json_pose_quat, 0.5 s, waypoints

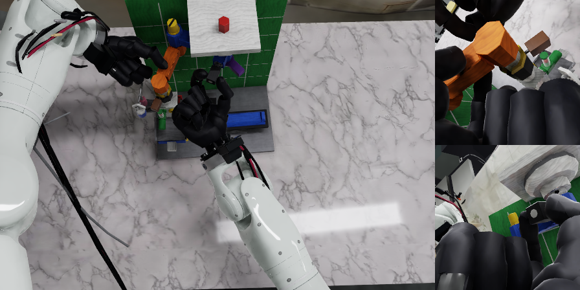R 538 -19 341, 68 -41 61, -45 -89 -9, 16, tips -12 -143 194, 0 -157 183, -30 -137 94, -13 -136 82, 2 -128 80. L 574 71 304, -30 -95 3, 3 -4 -100, 19, tips -29 152 184, -20 169 179, -29 139 86, -18 136 76, 1 130 70. Camera 165 -24 1124, 29 0 -96, -2 -100 0
{"right": {"position": [0.538, -0.019, 0.341], "rotation": [0.192, 0.418, -0.140, 0.877], "gripper": 0.016, "thumb": [-0.012, -0.143, 0.194], "index": [0.000, -0.157, 0.183], "middle": [-0.030, -0.137, 0.094], "ring": [-0.013, -0.136, 0.082], "little": [0.002, -0.128, 0.080]}, "left": {"position": [0.574, 0.071, 0.304], "rotation": [0.095, -0.117, -0.686, 0.712], "gripper": 0.019, "thumb": [-0.029, 0.152, 0.184], "index": [-0.020, 0.169, 0.179], "middle": [-0.029, 0.139, 0.086], "ring": [-0.018, 0.136, 0.076], "little": [0.001, 0.130, 0.070]}}

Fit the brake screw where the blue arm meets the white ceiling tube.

{"right": {"position": [0.542, -0.021, 0.341], "rotation": [0.179, 0.416, -0.166, 0.876], "gripper": 0.000, "thumb": [-0.012, -0.143, 0.195]}, "left": {"rotation": [0.095, -0.118, -0.685, 0.712], "gripper": 0.000, "thumb": [-0.029, 0.153, 0.184], "index": [-0.020, 0.170, 0.179]}}
